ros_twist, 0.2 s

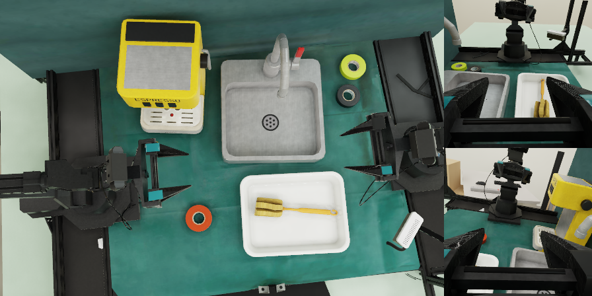R -2 -180 304, -1 100 1, 99 1 11, 67. L -3 185 294, -1 -100 1, -100 1 4, 67. Camera -130 118 1218, 18 -2 -98, -11 -99 0

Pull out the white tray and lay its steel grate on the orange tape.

right_twist: {linear: {x: 0.000, y: 0.000, z: 0.000}, angular: {x: 0.00, y: 0.00, z: 0.00}}
right_gripper: {position: 0.067}
left_twist: {linear: {x: 0.006, y: -0.019, z: -0.023}, angular: {x: 0.16, y: -0.26, z: 0.00}}
left_gripper: {position: 0.028}
